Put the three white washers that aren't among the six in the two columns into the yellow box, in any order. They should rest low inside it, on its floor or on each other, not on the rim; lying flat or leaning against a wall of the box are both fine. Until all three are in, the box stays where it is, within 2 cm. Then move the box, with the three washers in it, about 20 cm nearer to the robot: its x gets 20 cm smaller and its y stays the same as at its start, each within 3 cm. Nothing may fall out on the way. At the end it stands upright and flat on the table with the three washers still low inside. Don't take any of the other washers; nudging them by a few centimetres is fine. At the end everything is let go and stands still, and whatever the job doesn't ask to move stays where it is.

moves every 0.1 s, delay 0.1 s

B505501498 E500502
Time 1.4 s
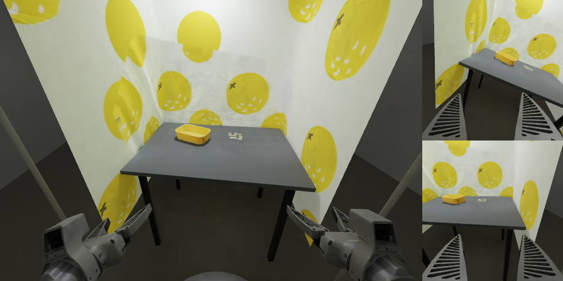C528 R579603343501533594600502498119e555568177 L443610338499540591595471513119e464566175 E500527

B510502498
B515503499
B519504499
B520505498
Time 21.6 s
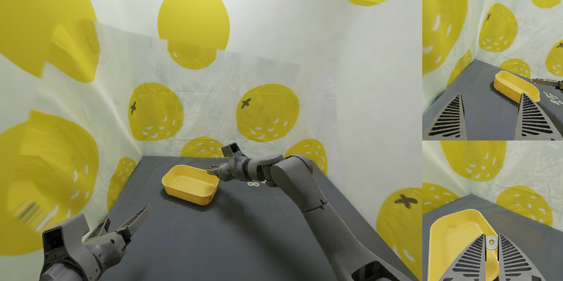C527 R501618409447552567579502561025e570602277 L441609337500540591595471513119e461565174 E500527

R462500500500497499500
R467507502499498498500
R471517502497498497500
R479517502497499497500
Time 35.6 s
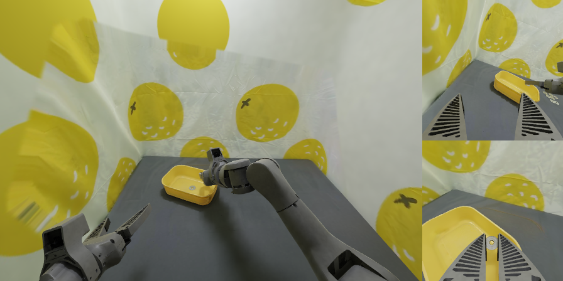C527 R494626410468559574592502539023e562600281 L441609337500540591595471513119e461565174 E500527

R490528501492500496500e493490518
R497518505495501496500
R496512504496501497500
R495518501494501497500
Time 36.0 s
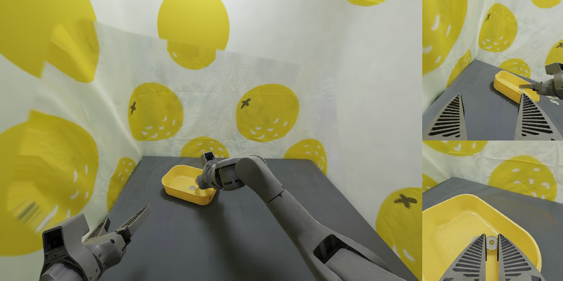C527 R490636410470567568592502539023e559597286 L441609337500540591595471513119e461565174 E500527

R496512500496500498523e498493511
R498501501499500499523e506496509
R508487506504501500516
R511479507506501501500
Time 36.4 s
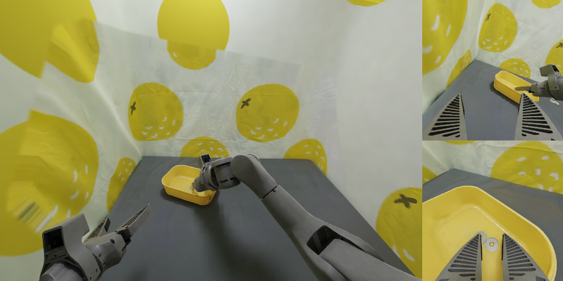C527 R489640409470571564592502540044e559596288 L441609337500540591595471513119e461565174 E500527

R518469505509501503505
R525462506511502504500
R531461507510504504505
R535463509509504504500
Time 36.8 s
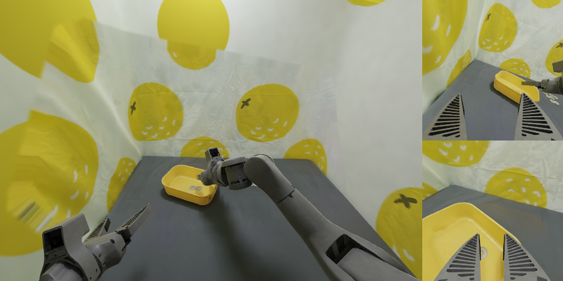C527 R496626411469561573592501538050e567598285 L441609337500540591595471513119e461565174 E500527

R538465510509505503500e530502492
R537468509508505503500e529500493
R535474509506505502500
R529479507504505501500
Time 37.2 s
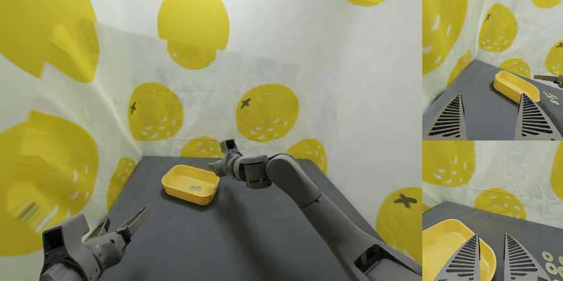C527 R510613415471551581594502533051e576599282 L441609337500540591595471513119e461565174 E500527

R514489503502503500500
R506496501
R503499500
R503499500
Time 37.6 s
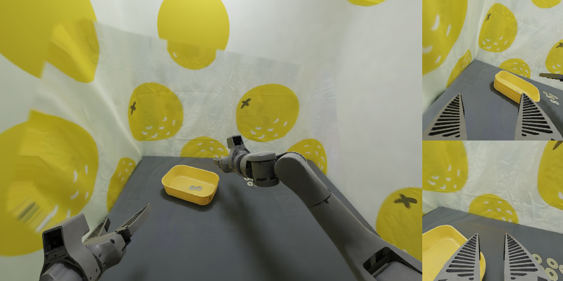C527 R515609416473548583595502530051e579599281 L441609337500540591595471513119e461565174 E500527

R503499500
R503499500
hold
hold
hold
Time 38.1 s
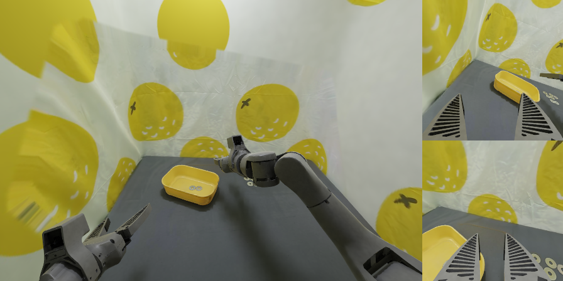C527 R515608416473548583595501530051e579599281 L441609337500540591595471513119e461565174 E500527

R501502502e503499500
R503508505499498499500e508497502
R505516509498495499500e513494505
R507521512498493498500e518491508
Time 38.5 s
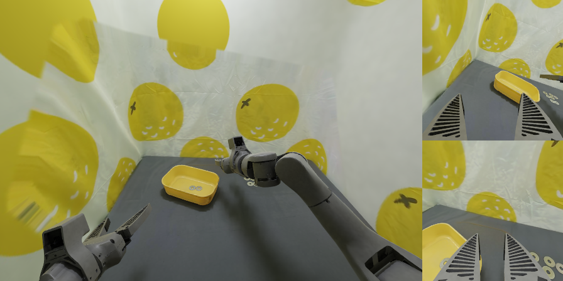C527 R516611417472550582595501531051e581598282 L441609337500540591595471513119e461565174 E500527

R517526516497493497500e523488510
R526529519496493496500e527484512
R537529520496493496500e529481513
R547527519495493496500e531479511
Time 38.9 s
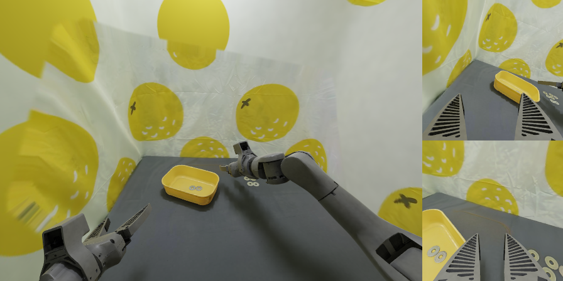C527 R523624422466556576591500541051e590594285 L441609337500540591595471513119e461565174 E500527

R556524518495494496500e531477510
R563519516495495496500e530476509
R567513512495496497500e529476507
R567508508496497497500e526477505
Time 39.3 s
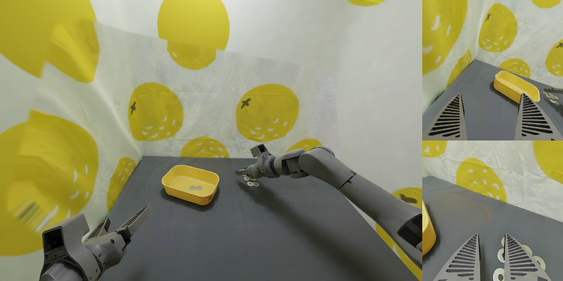C527 R544635427463564567588500548051e601586289 L441609337500540591595471513119e461565174 E500527

R563503505496498498500e523479503
R554500501496498498500e519481502
R542497501e514485501
R525496501e509491500
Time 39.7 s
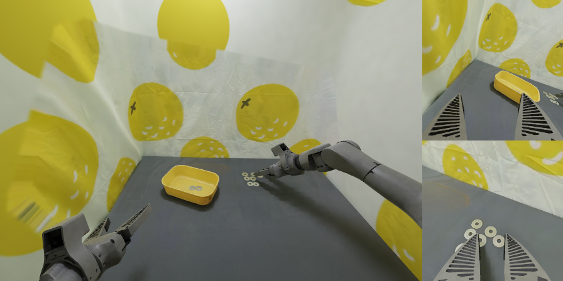C527 R566638427463569562586501550051e609578290 L441609337500540591595471513119e461565174 E500527

R510498500e503496500
hold
hold
hold
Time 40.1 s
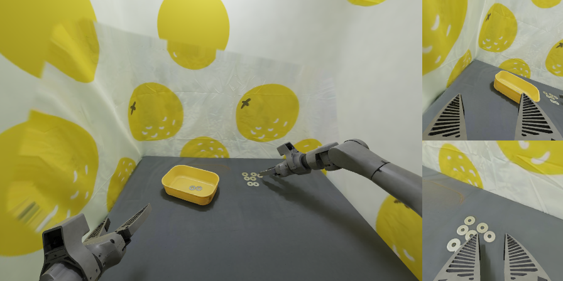C527 R571637428463569562587501550051e611577289 L441609337500540591595471513119e461565174 E500527

hold
hold
hold
hold
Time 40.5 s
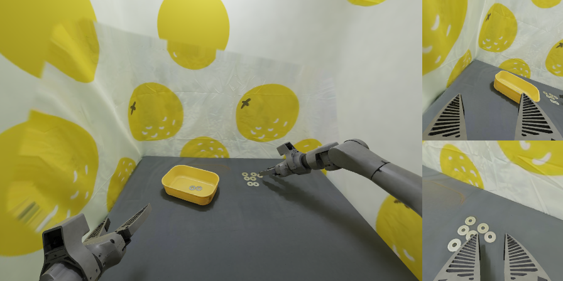C527 R570637428463569562586501551051e611577289 L441609337500540591595471513119e461565174 E500527

R496506505499500500495
R494510508499500500495
R491507509
R492505508501500501493
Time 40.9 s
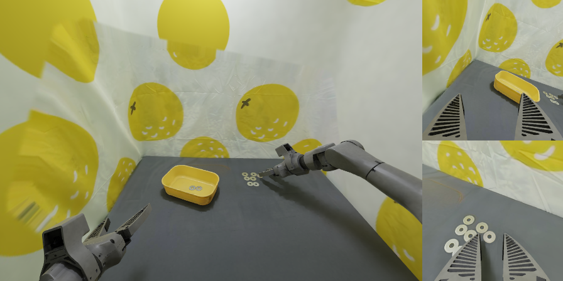C527 R570640429463570561586501551046e609577291 L441609337500540591595471513119e461565174 E500527

R492505506500500501495
R494505505
R495503505
R495503504
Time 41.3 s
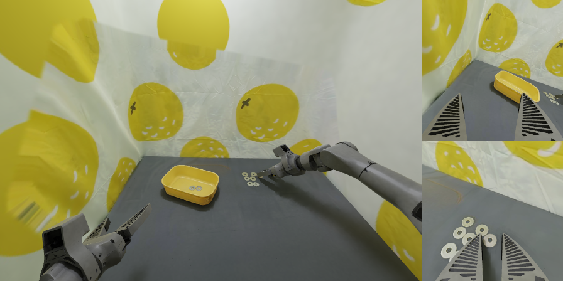C527 R568642431463569562586502550040e606578293 L441609337500540591595471513119e461565174 E500527

R495503503
R496503502
R497503501
R497503500
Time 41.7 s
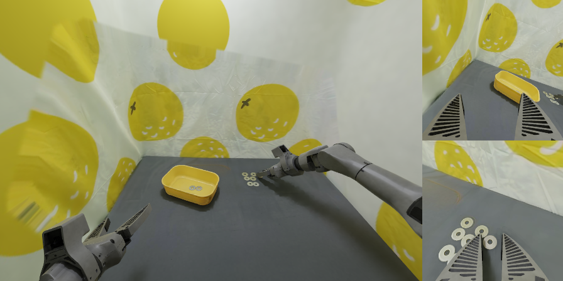C527 R567643432463569562586502550040e605578294 L441609337500540591595471513119e461565174 E500527

R498502500
R498502500500499500495
R498502499500499500495
R497501499500500500492
